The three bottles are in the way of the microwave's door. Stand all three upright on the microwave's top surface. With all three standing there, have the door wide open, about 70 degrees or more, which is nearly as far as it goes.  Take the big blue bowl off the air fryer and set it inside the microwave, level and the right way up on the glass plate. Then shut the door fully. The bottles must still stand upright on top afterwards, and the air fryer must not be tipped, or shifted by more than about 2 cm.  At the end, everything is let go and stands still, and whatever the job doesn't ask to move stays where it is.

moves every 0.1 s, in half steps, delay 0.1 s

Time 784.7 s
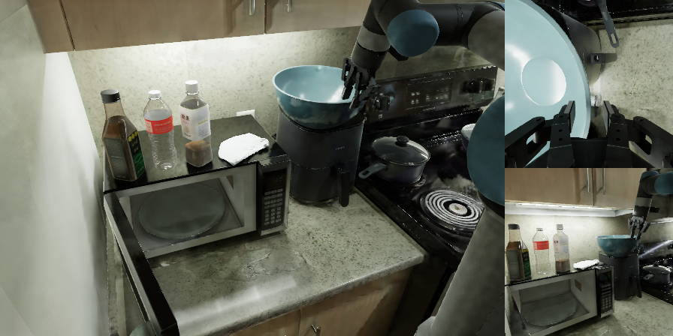C533 R571585457490596528534530411034

R497532506498500502466
R496520502500500502466
R498512500
R500508498500500500482
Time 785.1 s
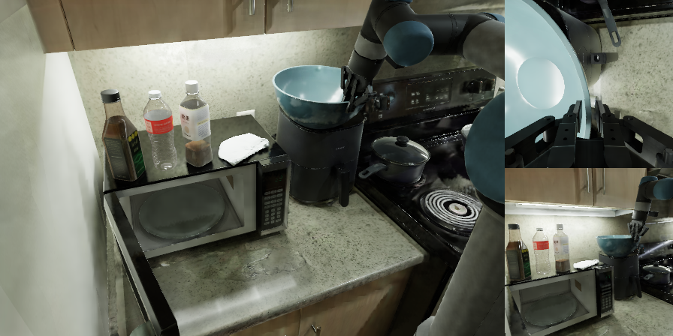C533 R571588458489595528533530411012

R500506496498500500494
R500506496498500500494
R500506496498500500494
R500506496
R500506496
R500506496
R500506496
R500506496
R500506496
R500506496
R500506496
R500506496
R500506496
R500506496
R500506498
R500504498
R501482494
R505460487
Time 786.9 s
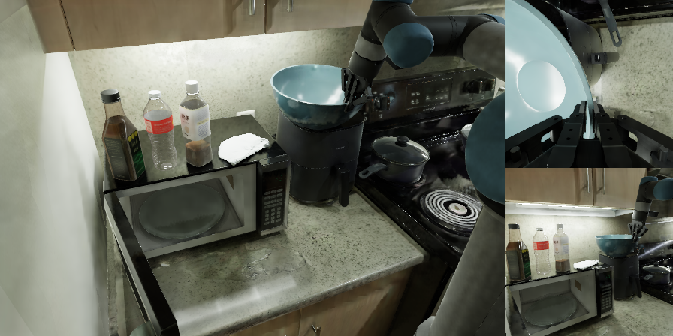C533 R571589458489595528533530411006

R506438479
R509422473
R509424441
R510430410502498500495
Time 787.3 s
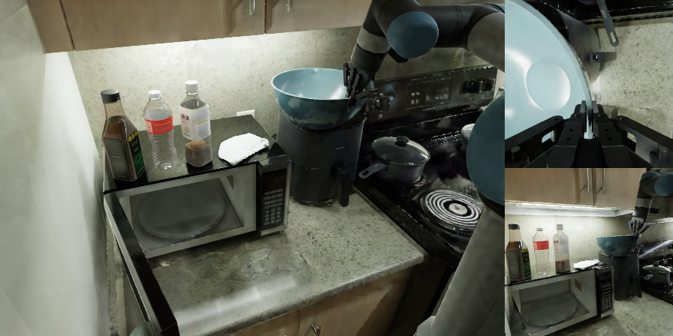C533 R571584456489596527533529410005

R510446372
R510462342
R510476322
R510484310
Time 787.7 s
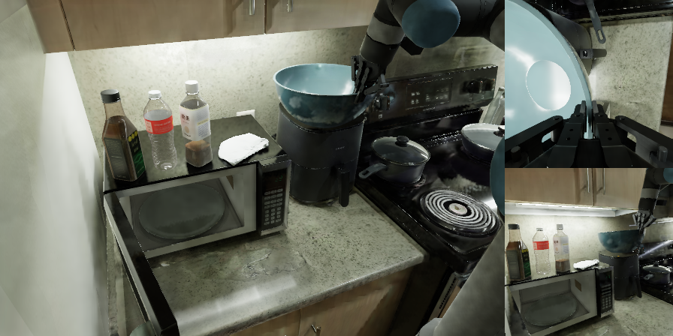C533 R572577443489596527534529410005

R510492304
R508498302
R500512303
R494526305
